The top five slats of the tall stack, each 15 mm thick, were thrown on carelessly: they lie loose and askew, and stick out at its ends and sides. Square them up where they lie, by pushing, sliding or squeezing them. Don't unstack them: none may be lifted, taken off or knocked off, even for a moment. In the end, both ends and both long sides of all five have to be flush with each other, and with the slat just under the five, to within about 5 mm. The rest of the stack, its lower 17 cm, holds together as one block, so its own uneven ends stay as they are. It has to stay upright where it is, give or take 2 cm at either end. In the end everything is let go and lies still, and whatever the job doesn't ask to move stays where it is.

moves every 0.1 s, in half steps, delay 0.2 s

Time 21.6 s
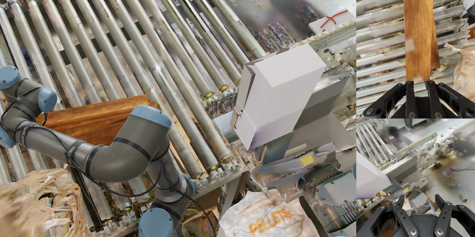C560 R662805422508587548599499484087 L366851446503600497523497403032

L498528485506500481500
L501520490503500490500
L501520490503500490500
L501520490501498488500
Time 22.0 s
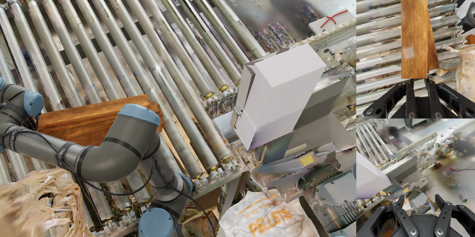C560 R662805422508587548599499484087 L366856443517599501523497403032

L500520487503498488500
L506514493502500494500
L511508497
L518504503
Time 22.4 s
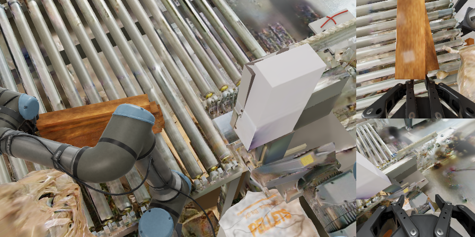C560 R662805422508587548599499484087 L366859442523597503524497403032

L515500505
L515498506
L515498505
L515498505
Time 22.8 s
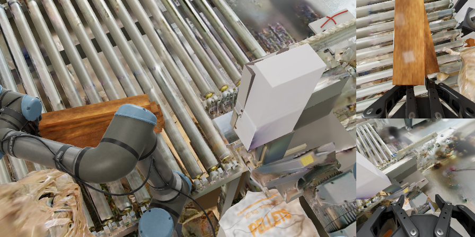C560 R662805422508587548599499484087 L369860442523597502523497403032

L510498503
L509498505
L509498505
L511498505
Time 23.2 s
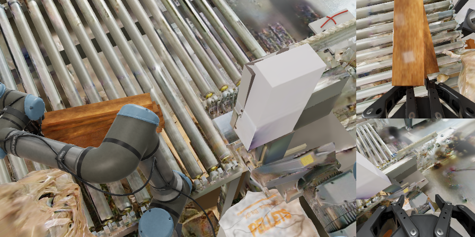C560 R662805422508587548599499484087 L371859443523597502523497403032

L510498503
L508498502
L508498502
L507500504
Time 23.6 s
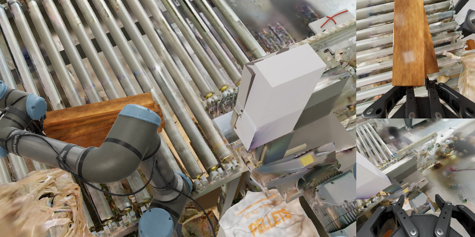C560 R662805422508587548599499484087 L372859443523597502523497403032

L507498504
L507498504
L506498502
L508498502
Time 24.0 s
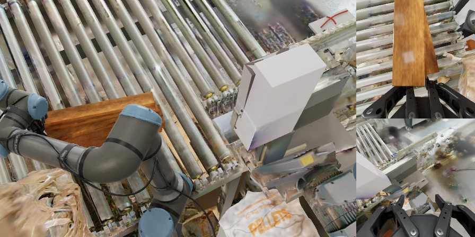C560 R662805422508587548599499484087 L373859444523597502523497403032

L506498502
L508498502
L506500502
L508498502
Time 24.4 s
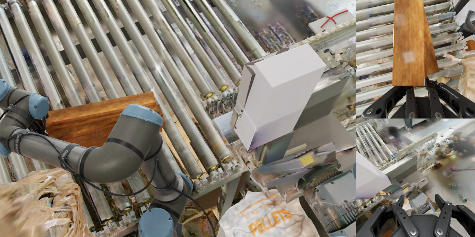C560 R662805422508587548599499484087 L374859444523597502523497403032

L505498504
L505498504
hold
hold
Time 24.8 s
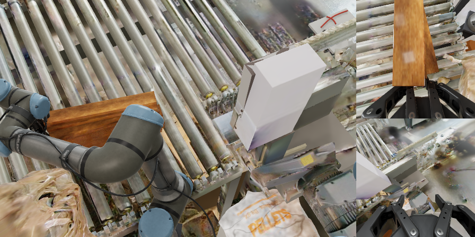C560 R662805422508587548599499484087 L375859445523597502523497403032

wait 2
L494492498499498504500
L488484499498496508500
L473452513495484517500
L464426531493474525500
L455416562490466528500
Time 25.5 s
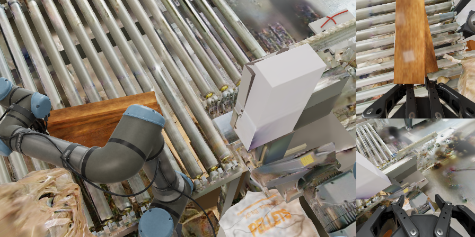C560 R662805422508587548599499484087 L373857445519598502527497404032

L453424582488464526500
L473454571494472515500
L495478546496480507500
L511494526500486500500
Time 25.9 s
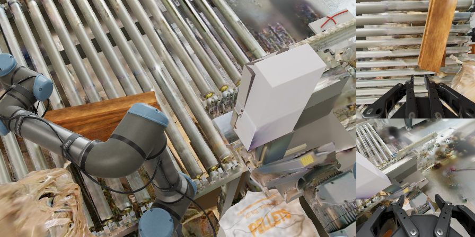C560 R662805422508587548599499484087 L366842458503600498547497412032

L508490529500486500500
L509492528500486500500
L508492529499486502500
L506494523500488500500
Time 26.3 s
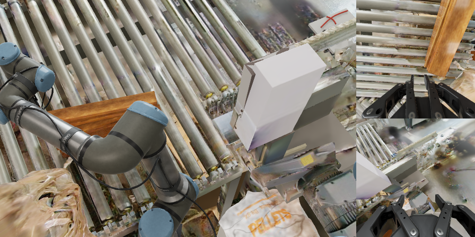C560 R662805422508587548599499484087 L368841463503600498555497416032

L501496511498446501500
L499500504498404501500
L506512502498406501500
L513520504500440500500
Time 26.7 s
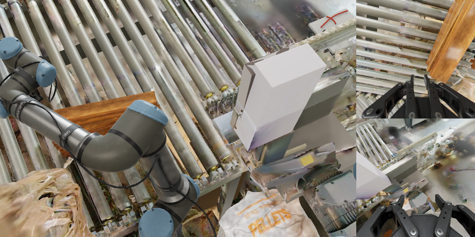C560 R662805422508587548599499484087 L369840466502600498583497445032

L515522505500472500500
L515518505501470502500
L515520505501468502500
L514518502501470502500
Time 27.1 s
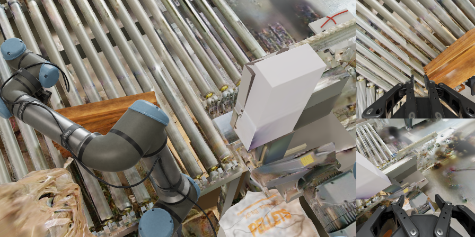C560 R662805422508587548599499484087 L371843467502600499593497464032

L513518504502470501500
L515520505502468501500
L515518505500470500500
L515518500501472502500
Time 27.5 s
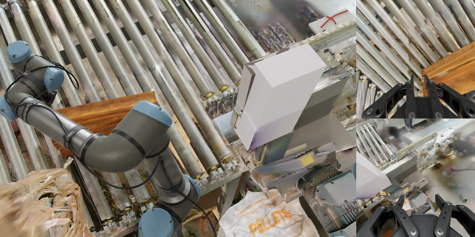C560 R662805422508587548599499484087 L375847468502600501599498487032

L516520496501472502500
L516522494502472501500
L516520496502470501500
L516522496504468501500
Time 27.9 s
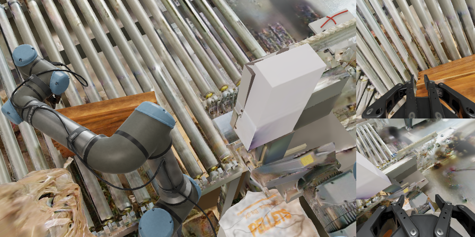C560 R662805422508587548599499484087 L378851467501600501600499503032

L516520496503470503500
L514512488504476501500
L513506479502476501500
L509502478502480501500
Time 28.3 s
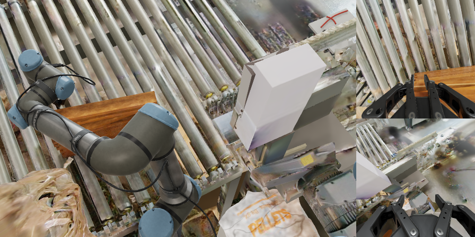C560 R662805422508587548599499484087 L381854467500600503598500520032

L507500475501490502500
L506498473503498503500
L508498467
L507500469
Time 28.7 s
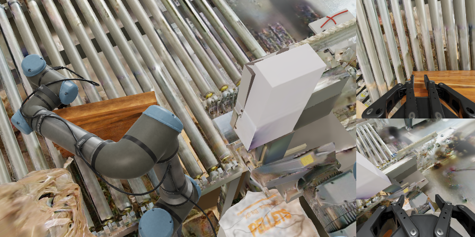C560 R662805422508587548599499484087 L383854462498600505596500528032

L508500467502500501500
L505498470
L505498470504500501500
L505498470
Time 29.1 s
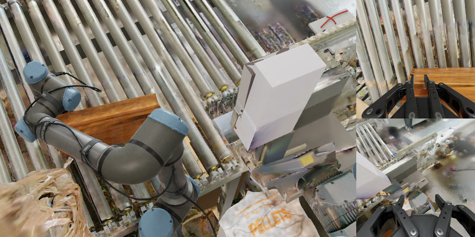C560 R662805422508587548599499484087 L385854456498600506596500529032

L508500467504500501500
L507498469
L508498467504500501500
L507498471
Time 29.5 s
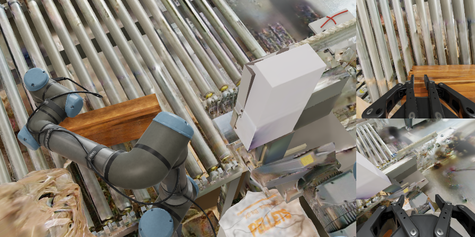C560 R662805422508587548599499484087 L386854451498600508596500528032

L504500478
L502500486
L497492497
L493484508
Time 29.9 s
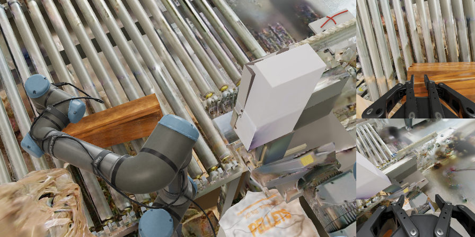C560 R662805422508587548599499484087 L387854447497600509596500528032

L495440509504500501500
L499404502508500502500
L502416486509500505500
L503456476507498504500
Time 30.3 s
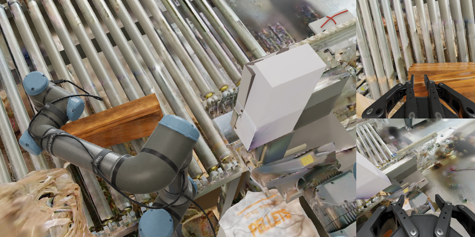C560 R662805422508587548599499484087 L387845448497599512596500528032

L505488470506498502500
L507486471506500502500
L507488471506500502500
L507488469506500502500
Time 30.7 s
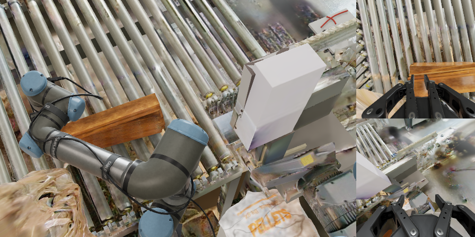C560 R662805422508587548599499484087 L388839444495599516596500529032

L505488468506500502500
L505490476
L505494476504500501500
L505498475504500501500
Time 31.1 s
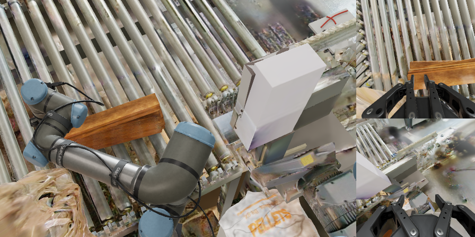C560 R662805422508587548599499484087 L390836438494598519596500529032

L508498467506500502500
L507498469506500502500
L507496469506500502500
L507498469506500502500
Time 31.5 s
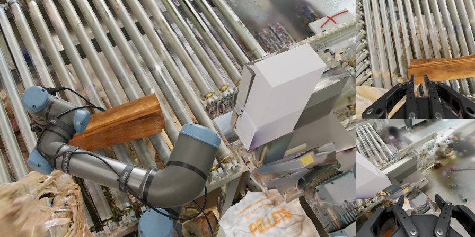C560 R662805422508587548599499484087 L391836434494597522596500528032

L508496467
L507498469506498502500
L505508475
L504522480
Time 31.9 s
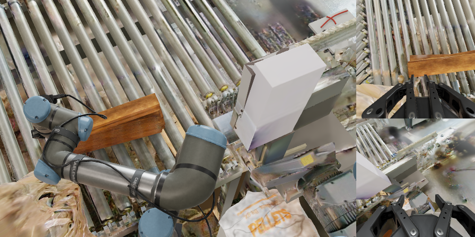C560 R662805422508587548599499484087 L393836428492596526596500529032

L503530484
L503530484
L503528484
L501520488
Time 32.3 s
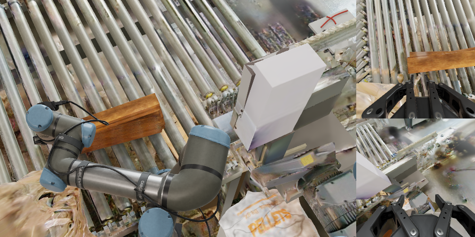C560 R662805422508587548599499484087 L394840425492596527596500529032

L500522494
L498526499
L496534499
L498534501
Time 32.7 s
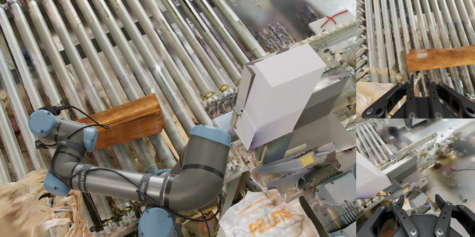C560 R662805422508587548599499484087 L394844424492596527596500529032

L498534501
L498534501
L498534499
L498534499
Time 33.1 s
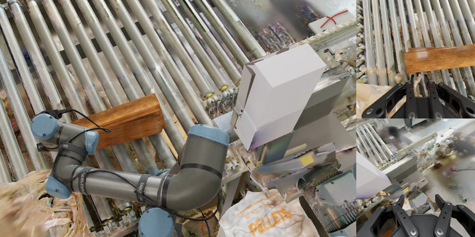C560 R662805422508587548599499484087 L394850424492596527596500529032

L496532505
L495532509
L496532513
L497526510
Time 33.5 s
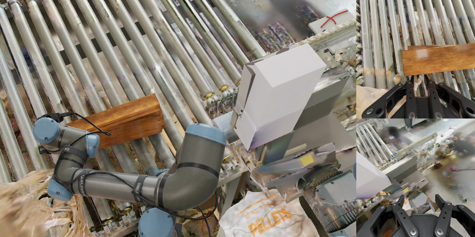C560 R662805422508587548599499484087 L394857425492596527596500529032

L493514517496500499500
L491502522
L487498530494500498500
L489498530
